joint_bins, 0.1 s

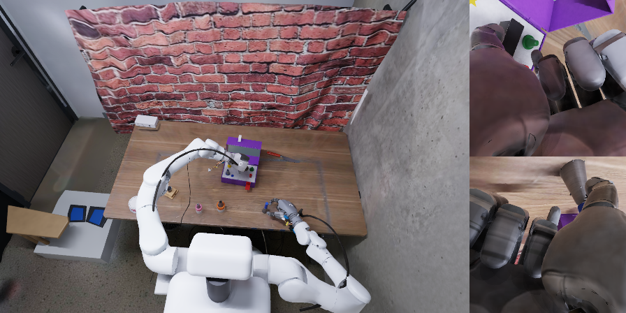R joints -89 -65 -8 -113 -5 6 -8, 418 -214 44, 12 55 -83, -98 22 0, 43, tips -63 -138 235, -60 -189 235, -28 -144 134, -8 -148 132, 10 -153 129. L joints -23 27 90 -70 94 -40 31, 633 -32 146, 70 -6 -71, -9 -100 -1, 41, tips -69 142 219, -70 193 220, -32 146 134, -10 144 129, 6 152 117. Camera -191 -40 1440, 56 3 -83, 8 -100 2

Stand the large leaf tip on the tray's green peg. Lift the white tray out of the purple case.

132 131 123 129 125 127 128 124 128 128 128 128 128 128 128 128 128 128 128 128 128 128 128 129 126 130 133 132 130 133 106 128 128 128 128 128 128 128 128 128 128 128 128 128 128 128
